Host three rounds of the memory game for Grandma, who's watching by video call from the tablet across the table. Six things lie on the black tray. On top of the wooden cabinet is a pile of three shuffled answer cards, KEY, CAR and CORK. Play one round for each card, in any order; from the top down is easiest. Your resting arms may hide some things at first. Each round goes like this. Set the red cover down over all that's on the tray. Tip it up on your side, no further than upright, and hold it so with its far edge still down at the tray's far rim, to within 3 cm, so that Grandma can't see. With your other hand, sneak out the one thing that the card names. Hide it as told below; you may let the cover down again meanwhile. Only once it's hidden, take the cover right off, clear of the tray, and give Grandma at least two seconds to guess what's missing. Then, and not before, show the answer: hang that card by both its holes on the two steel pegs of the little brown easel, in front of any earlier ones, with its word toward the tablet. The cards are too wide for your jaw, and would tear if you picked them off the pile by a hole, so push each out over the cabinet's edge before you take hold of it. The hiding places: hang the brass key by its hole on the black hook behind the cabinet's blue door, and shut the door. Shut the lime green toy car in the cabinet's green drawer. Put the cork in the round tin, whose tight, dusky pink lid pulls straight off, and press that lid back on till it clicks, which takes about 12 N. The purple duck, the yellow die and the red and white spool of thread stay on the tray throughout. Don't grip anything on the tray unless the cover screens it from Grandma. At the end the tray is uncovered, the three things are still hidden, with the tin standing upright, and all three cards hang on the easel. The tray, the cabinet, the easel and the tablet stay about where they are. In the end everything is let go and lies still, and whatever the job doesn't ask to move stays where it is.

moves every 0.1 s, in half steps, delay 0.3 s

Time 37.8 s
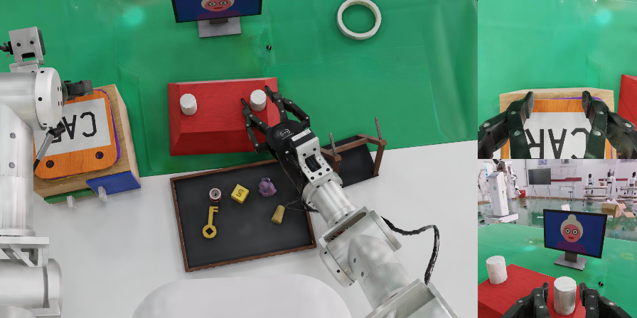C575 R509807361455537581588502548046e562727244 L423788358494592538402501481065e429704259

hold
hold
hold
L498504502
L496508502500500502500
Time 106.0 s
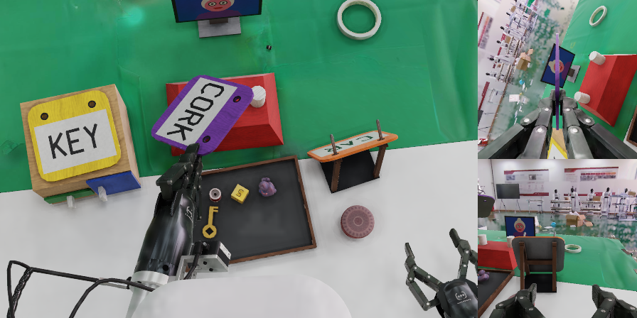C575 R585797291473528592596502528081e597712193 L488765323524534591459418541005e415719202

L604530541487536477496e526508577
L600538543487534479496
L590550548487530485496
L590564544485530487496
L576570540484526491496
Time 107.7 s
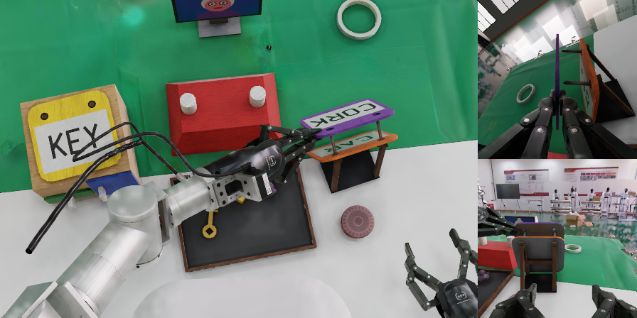C575 R585797291473528592596502528081e597712193 L538790336579536550472448581005e437720244

L502502496
L502508492
L503510488
L502510490
L502508492
L505510488
L505512486
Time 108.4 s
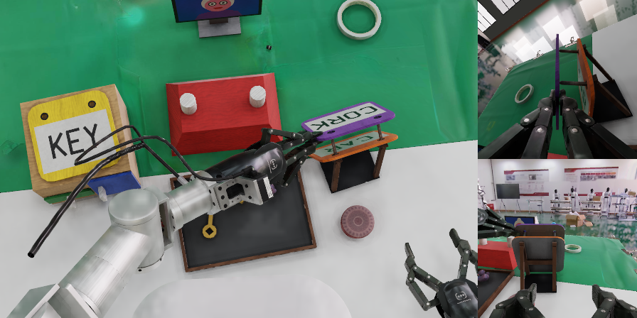C575 R585797291473528592596502528081e597712193 L538791335579536550472448581005e438721243

L505512486
L502506492
L500502496
hold
hold
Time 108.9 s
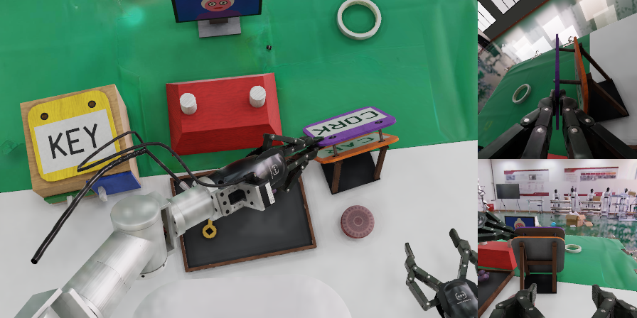C575 R585797291473528592596502528081e597712193 L539793333579536550472449581005e439722242

L502506492498500500496
L505512486494500500496
L505516482492500500496
L505514484494502500496
L500508492496502500514
L498502502498500500509
L498496508500500500507
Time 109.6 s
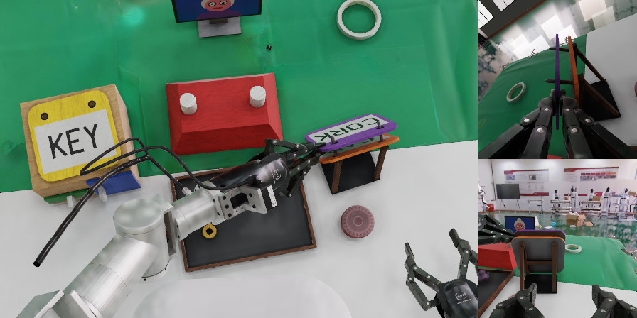C575 R585797291473528592596502528081e597712193 L540794330579537548472452583005e439722241

L498498504
L490496498
L482492493
L478496491
L486500491
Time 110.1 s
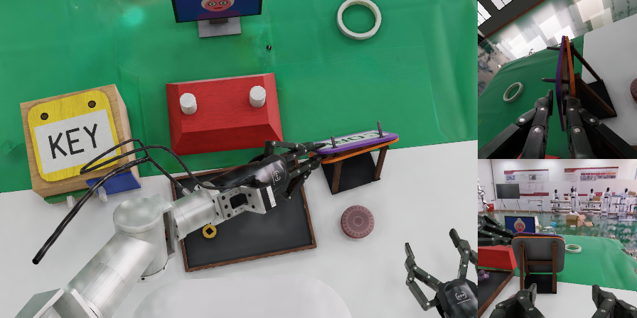C575 R585797291473528592596502528081e597712193 L540795330580537547472453584013e438721241

L488500493
L486498493
L484500491
L484500489
L486500491
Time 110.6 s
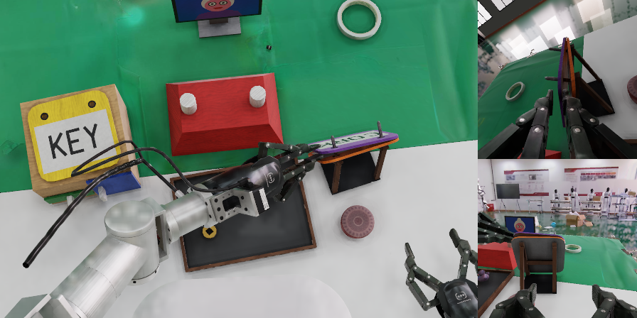C575 R585797291473528592596502528081e597712193 L537793328580537547472453584013e434721240

L490502496
L496504498
L496506498
L496504498
L498504498
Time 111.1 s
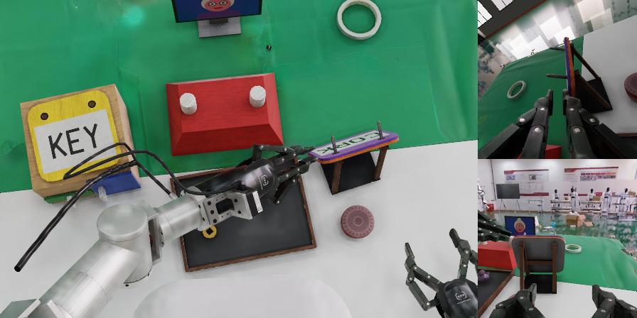C575 R585797291473528592596502528081e597712193 L535792327580537548472453584013e431721239

hold
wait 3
R465486530498486498496 L478494491514498511500
R429472559496472498500 L459488480527498521500
R412458572498470496492 L457486474539496530500
R409460568498476494494 L465484480544496536500
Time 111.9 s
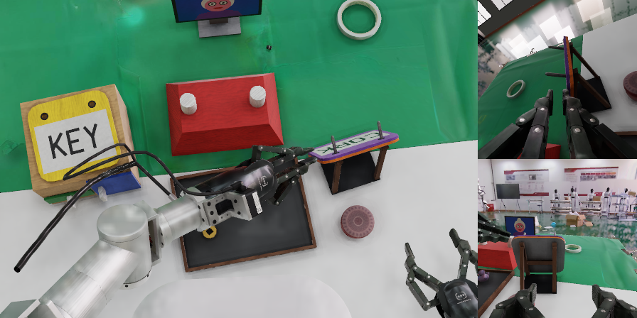C575 R584797292471529591596502530080e598712194 L534792327579538548473451583013e430721237

R403460565498482494491 L467486476542496540500
R403460565496488492493 L459488480542496542500
R403464567496492492491 L453490478538496546505
R405462570498496492494 L447494477534492548505
R404470572498500492491 L443490475530496551506e484494461
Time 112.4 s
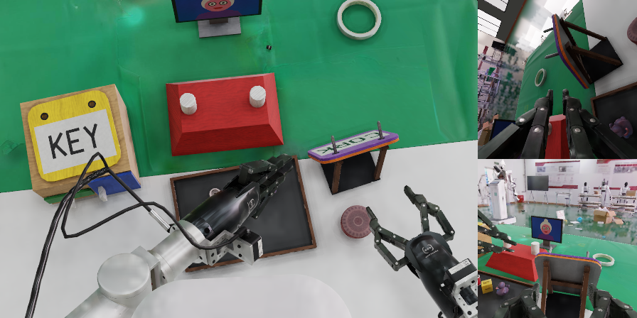C575 R564790308456535583588498547071e607706199 L522791323564541565494418557013e423723220

R402472571498504494493 L439496471523496555500
R406482576498506494490 L427496474515498559505
R408490578500508496493 L427496470509500559500
R414508582500510500492 L417492480501502560505e480488507
R418522582498510504495 L411498480491502560500e490494510
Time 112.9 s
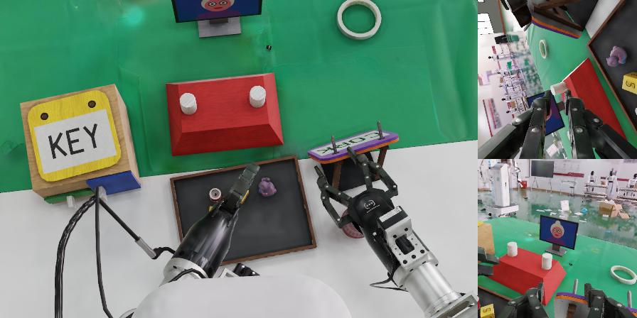C575 R540785325459542581587492548059e600712202 L505791318539547579536413534019e421723209

R428544579498510506500 L405494485481504555505
R434556577500510508500 L402496489473506553500
R449576572499508512500 L402492499468510547506
R457582570499506516500 L402496503462512542500e494480576
R480556541500502508500 L395496513458514536505e490468582
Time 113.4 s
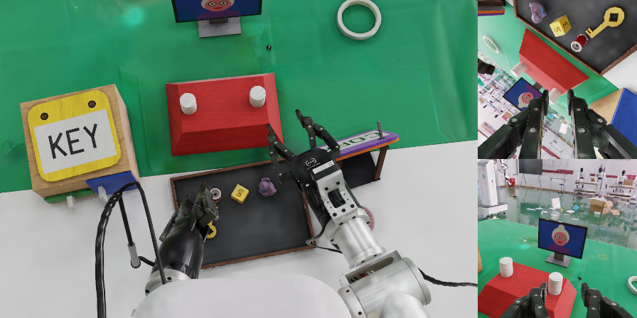C575 R520791344465542584591494541051e577728212 L480793310510568572578449537026e416720215

R493520514 L401502513453514528500
R500504500 L391504527451518520500
L389510529447516512500
L384516537450514498500
L396522535449514484500
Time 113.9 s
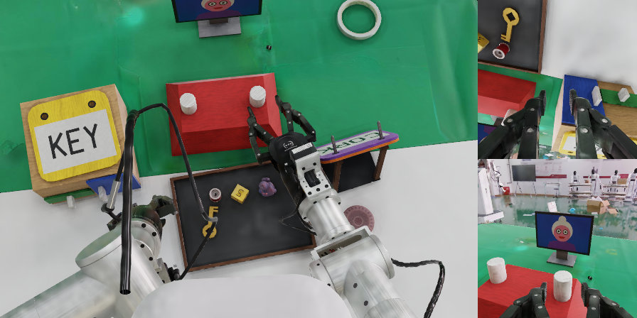C575 R513803355465539585592501538051e565731228 L456797305493593536594494534032e413712235

L428510531473502489500
L471500519492494496500e505478526
L502498508
L500498504
L500496504
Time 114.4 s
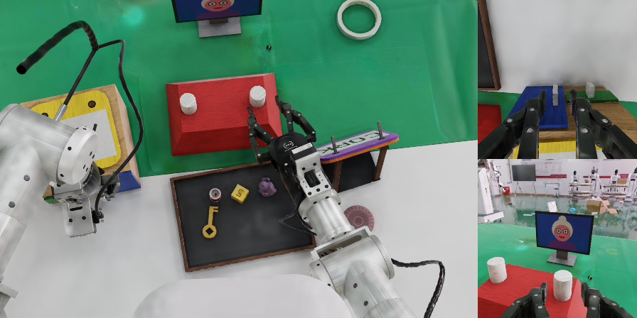C575 R513803355465539585592501538051e565731228 L435802310499600500598501522032e413700252

L500496504
L502496504
L502498502
hold
hold
hold
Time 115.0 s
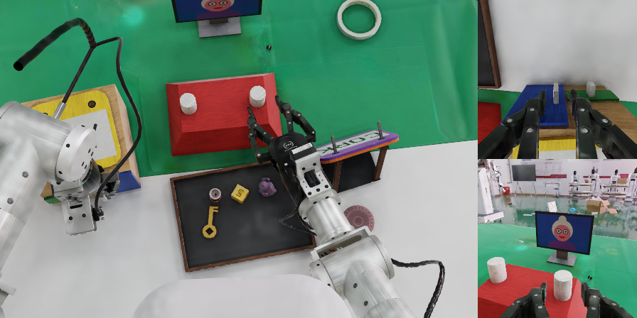C575 R513803355465539585592501538051e565731229 L435802310499600500598500522032e413698253

hold
R493508518
R484514535
R484512543
R486512537
R495508520498500500460
R498502508498500500460
R502500502500502500460
R502500500500502500469
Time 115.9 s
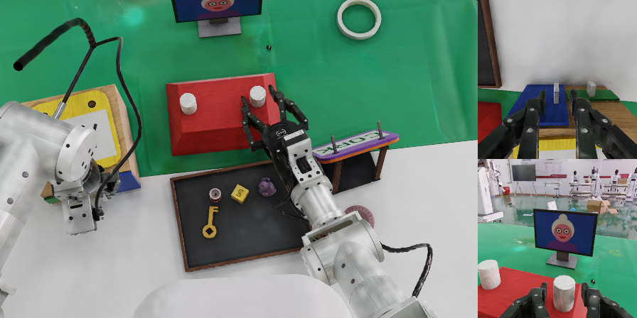C575 R509806362464539585592501538046e560729238 L435802310500600500598500522032e413698253

R504500500500500500469
R504500500500500500469
hold
hold
hold
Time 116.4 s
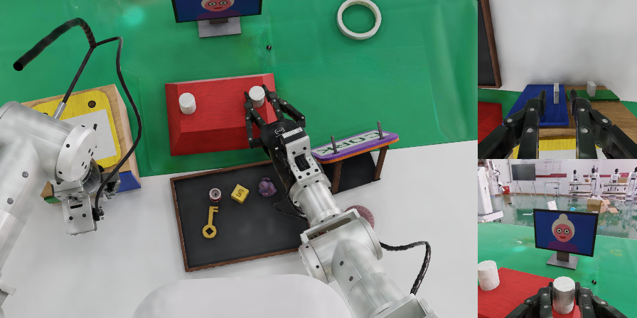C575 R509806362465540585592501538031e560729239 L435802310500600500598500522032e413698253

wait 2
R500464500 L498522508
R500428500 L497544516
R502420490 L498550508
R503438480 L498544500
R508468454500498502490 L498526500498498500467
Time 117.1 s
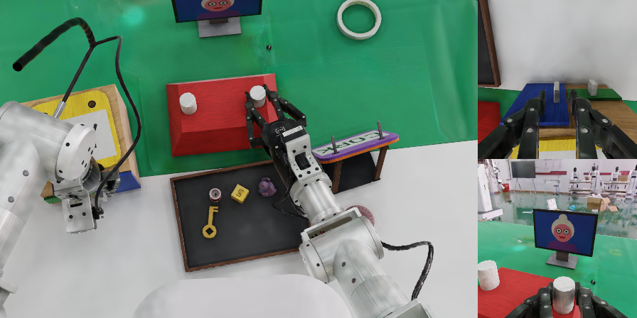C575 R510803362465541584592501538031e561730236 L435804312500600501598500522032e414699253

R511476440 L500510500498500500467
R514490415500496500490 L502500500500500500478
R515494399502494500490 L498498502500500500493
R519500389 L504498492500482500493
R519498389500496500490 L511498484500464500493
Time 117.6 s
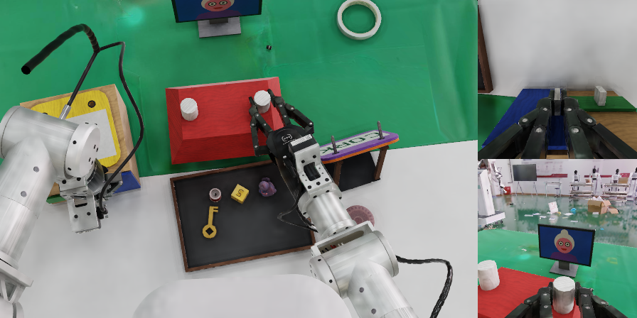C575 R511792352464540584592502539031e569730220 L435811312500600499597500523008e418701254

R519498387500494500490 L513500481502460500493
R519498389500494500490 L513500481502460500493
R515508403 L515498483500460500493
R512512418500496500490 L517498485500460500493
R508522450e517486485 L519500487500460500493
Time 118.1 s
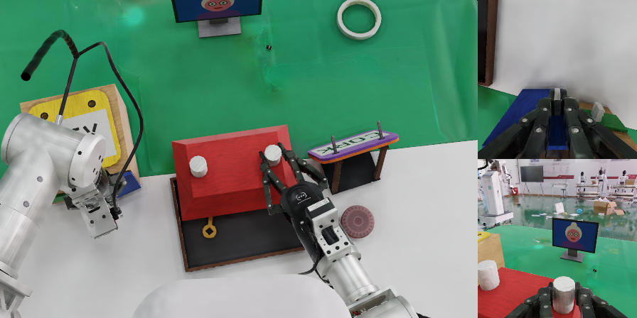C575 R516792326460539583590501543031e577726200 L438811308501600499588500547008e417703252

R503536470 L519500487502460500493
R499546488 L521500489502460500493
R498550498 L520498491500460500493
R496538502 L522498495500460500493e506502502
R494524502 L524500495502460502493e506500504
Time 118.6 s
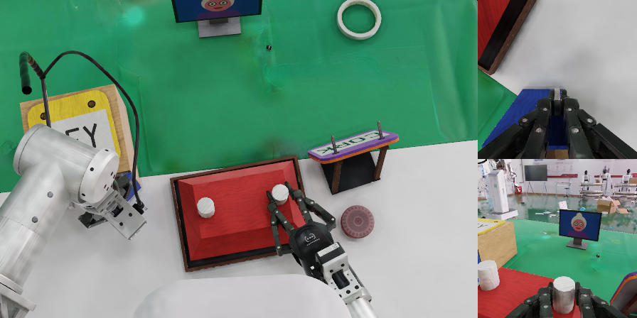C575 R519798311459540582589501545031e581721192 L443811303501600500564500577008e417706249

R494506504 L524498497502460502493
R496502502 L524498499500460500493
R496502498 L526500501500460500493
R496502498 L526500503500460500493
R496502498 L526500505500460500493
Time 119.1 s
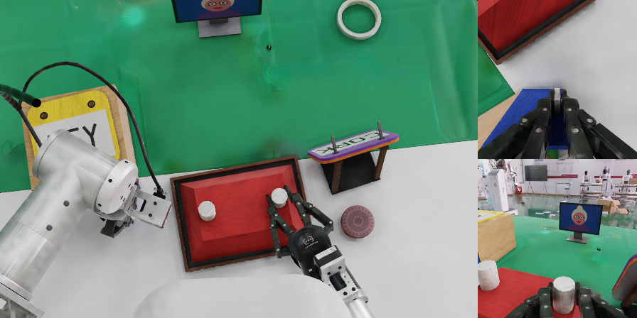C575 R519805311459539582589501545031e579724196 L450811301501600500530500595008e419707249

R496502498 L526500507500458500493
R496502498 L526500509502458500493e515498513
L524500509502458500493e513496515
L512498507500480500493
L504498504
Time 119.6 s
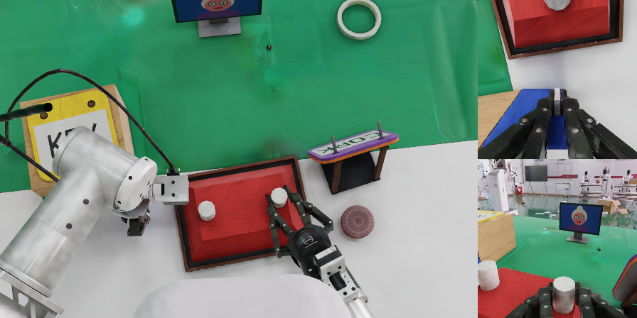C575 R519805311458539582589501545031e579724197 L458811302501600500491500600008e424710250

L500498504500500500521
L502498504500500500521
L502498502500500500517
L502500500500500500506
hold
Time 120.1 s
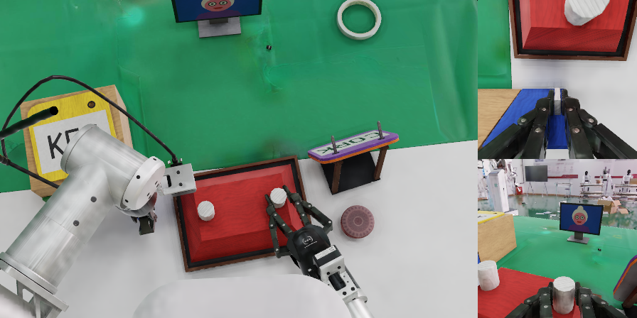C575 R518805311458539582589501545031e579724197 L460811303501600501478500598016e425709251

hold
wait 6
R500492502496500500490
R500486504492500498490
R503474514482500497490
R505464526472500497490
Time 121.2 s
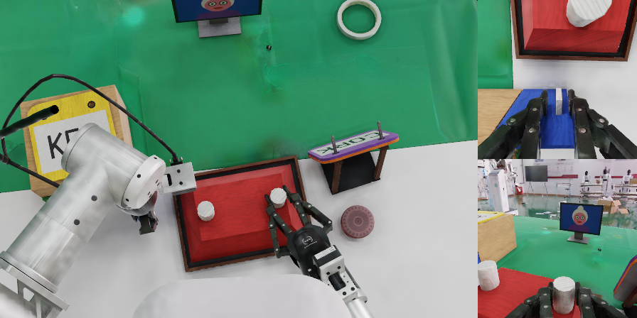C575 R518805311458540582589501545031e579724197 L460811304501600501478500598027e425709252

R502454538466500494490
R500450546466500492490
R497448556466500492490
R495448564466500492490
R495452572466500494490
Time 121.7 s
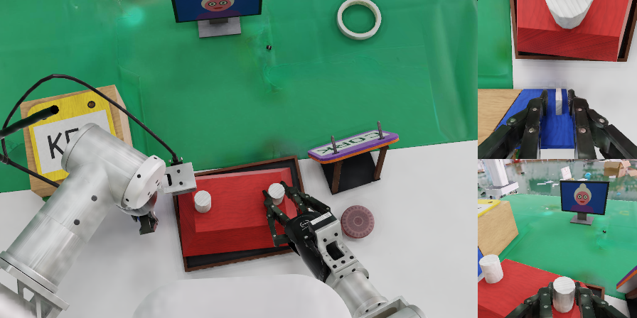C575 R517802313460562568589510544031e583723200 L460811303501600501478500598027e425709252

R490456578468500494490
R490466580468500492490
R490472582466502494490
R490478580464502494490
R492482578466502494490
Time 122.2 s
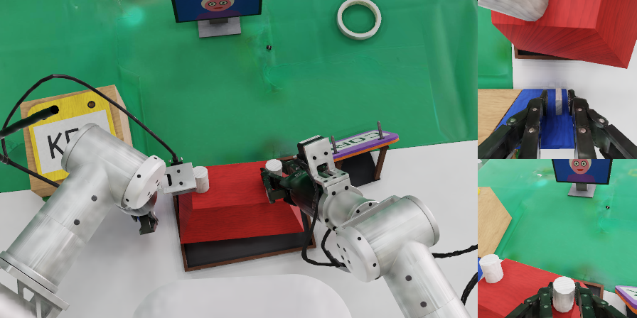C575 R516797323465585539590519539031e579726230 L460811303501600501478500598027e425709252

R493488570464502494490
R495494562462504494490
R498490544478504495490
R499488528494502498490e476450543
R499490518
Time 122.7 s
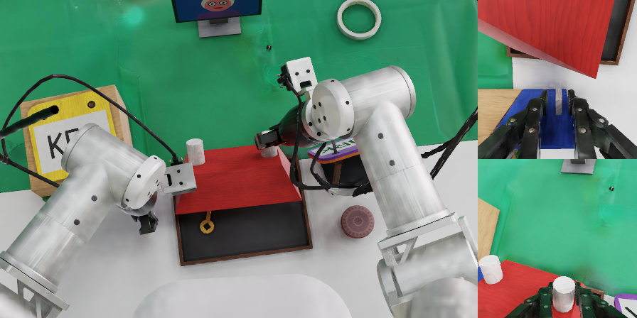C575 R514797336471595507592526530031e564713267 L460811303501600501478500598027e425709252

R499494514
R497492514
R497492514
R497492512
R498494510
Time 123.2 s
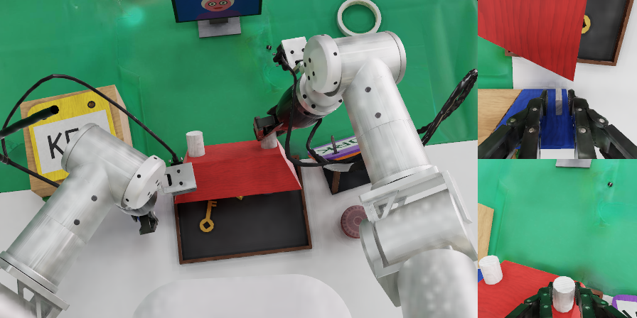C575 R514796339473596500593526528031e557703277 L460811303501600501478500598028e425709252

R498496506
hold
hold
hold
L510474500502506498500
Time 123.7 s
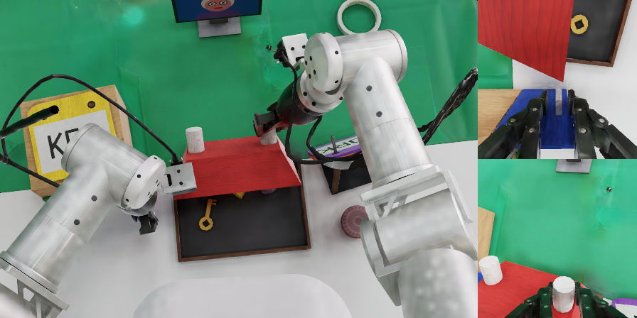C575 R514795341473596502592526528031e558702277 L460811303501600501478500598028e425709251

L522448501504512494500
L520454497509532484500
L510470492513548477500
L499488480515552479500e420480446
L503492478519554479500e429478445
L505500476523556485500
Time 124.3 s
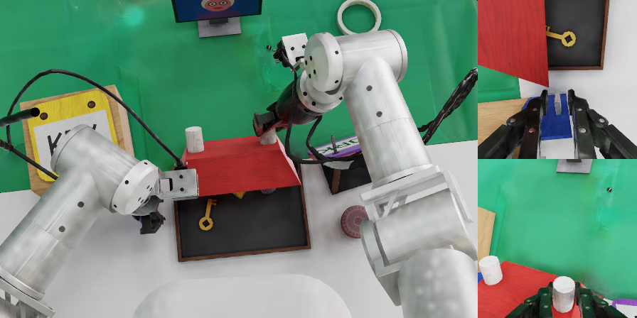C575 R514795341472596502592526528031e558702277 L464803303510599504495496600028e420708249

L503504474523552489500
L509508472522554491500
L503514474526554495500
L505518472526554501500
L507522470526554507500
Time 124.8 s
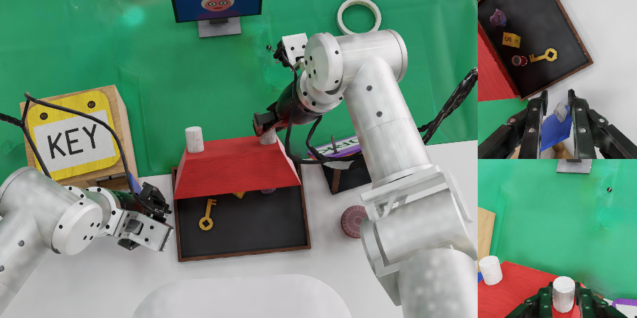C575 R514795341472596502592526528031e558702277 L466802298530595513543475587028e405704236

L509522478525554513500
L507524478525554517500
L511524482523552523500
L511526482519550527500
L521522489515552531500
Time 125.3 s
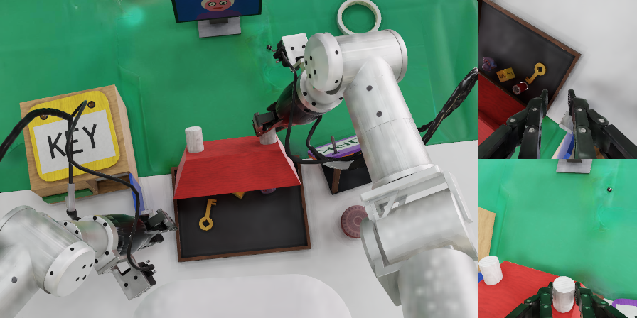C575 R514795341472596502592526528031e558702277 L467807294532592520580462547028e401703228

L514518499512550537500
L518512505508548540500e564542539
L518512507506546542500e578548540
L516508503501524522500
L506504496498506506500
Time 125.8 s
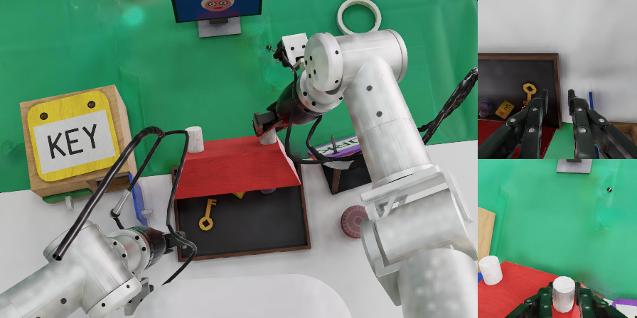C575 R514795341472596502592526528031e558702277 L468813293514596523599486500028e407707233

L492498504
L498498502
hold
hold
hold
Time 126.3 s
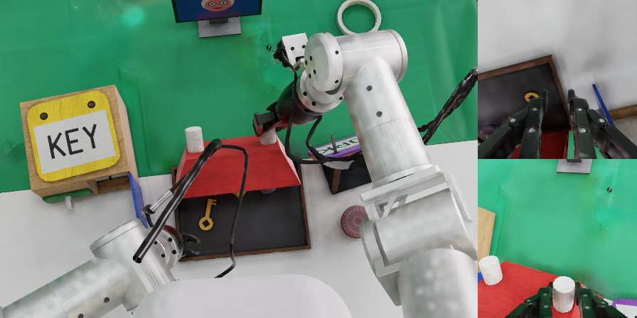C575 R514795341472596502592526528031e558702277 L470814294504597523599500485028e417713238

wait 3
L533508512
L567514523
L575518530e575534516
L557520533e570530507
L531528529
L510528535
L493518524
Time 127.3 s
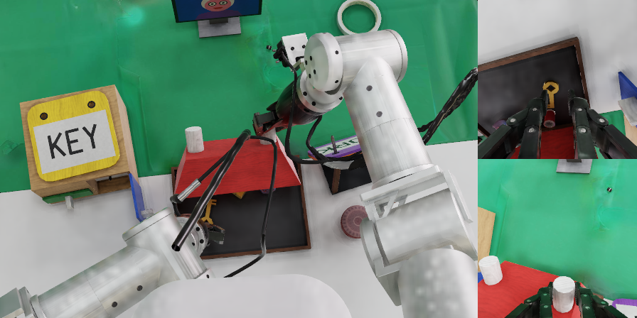C575 R514795341472596502592526528031e558702277 L481816300504597524599500484028e426717242

L498506508
L500502498
hold
hold
hold
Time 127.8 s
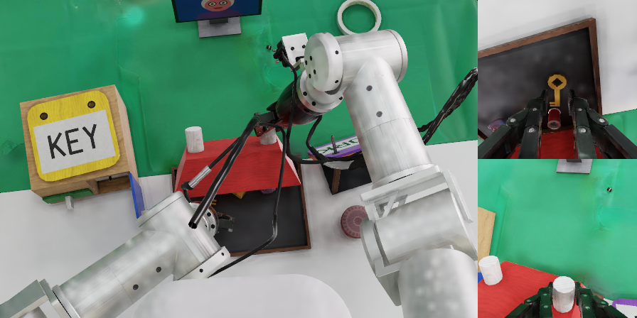C575 R514795341472596502592526528031e558702277 L484820305503597523599500485028e433718244

L500506504
L500510508
L500506508
L500508506
L500510508e508510490
L500510506e511510488
L502514500
L500514500
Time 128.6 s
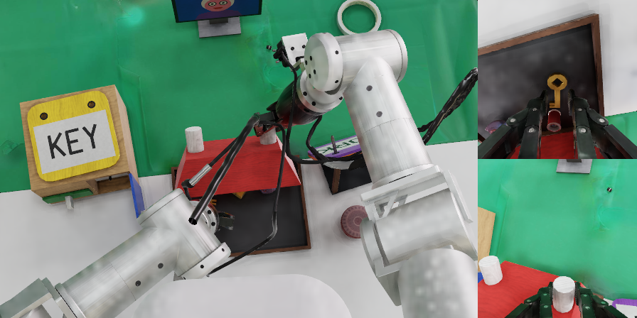C575 R514795341472596502592526528031e558702277 L484822306504597523599500484028e434719244

L498512500
L498510498
L500508498
L500508498
L500508498
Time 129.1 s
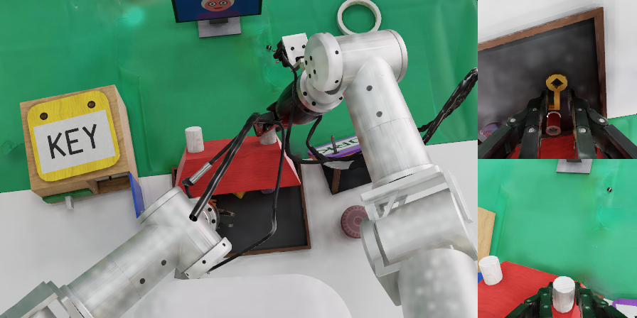C575 R514795341472596502592526528031e558702277 L484825307504597523599500485028e436720243

L498508496
L500500500
L500500500
hold
hold
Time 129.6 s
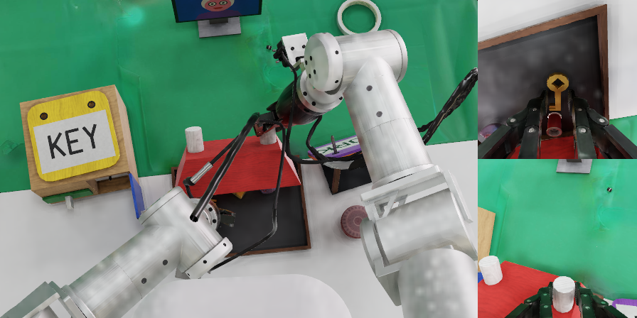C575 R514795341472596502592526528031e558702277 L484825308504597523599500485028e437720244

L500500500
L500498500
L500498500500500500472
L500498500500500500472
L498498500500500500482
L498498500502500500493
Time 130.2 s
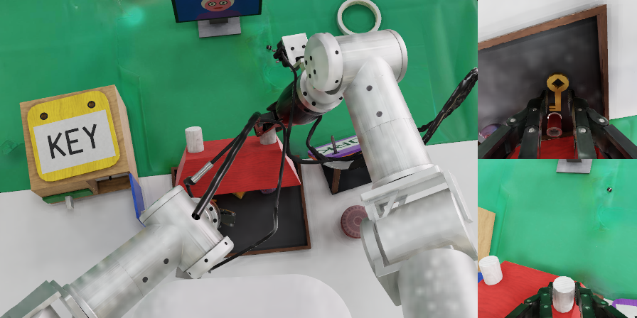C575 R514795341472596502592526528031e558702277 L484825308504597523599500485023e437720244

L498498500502500500493
L498502498500500500493
hold
hold
hold
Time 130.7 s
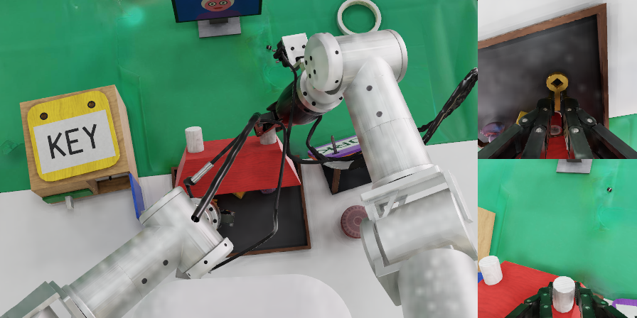C575 R514795341472596502592526528031e558702277 L485825308504597524599500485008e437720243

hold
L499482488
L495462476
L498458462502496496493
L502464452502492494493
L496480456505472484493
L489490475509454474493
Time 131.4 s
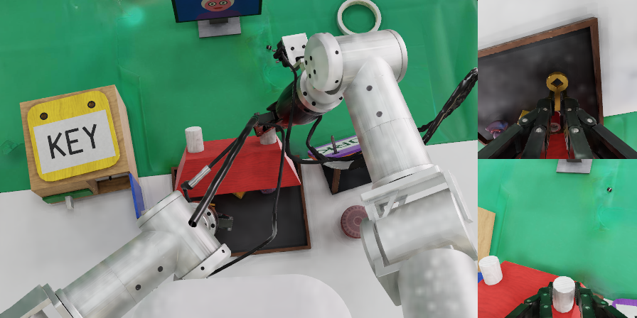C575 R514795341472596502592526528031e558702277 L484820304504597524599500486008e433720241

L475498477509448472493
L477496477507448470493
L473496477505446470493
L467496476505446470493
L467498474506448468493
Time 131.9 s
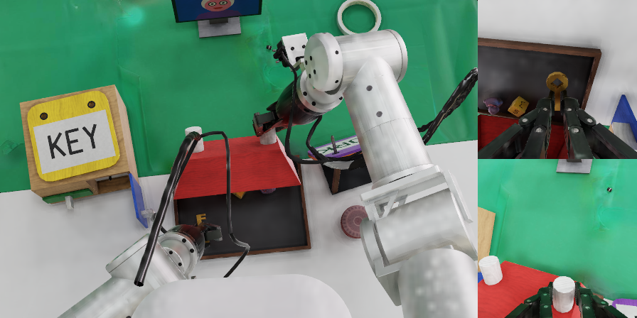C575 R514795341472596502592526528031e558702277 L481816297512594533596481519008e424722225

L463498474506448466493
L459498476504448466493
L455498476504448466493
L455498480504448466493
L453500478502448466493
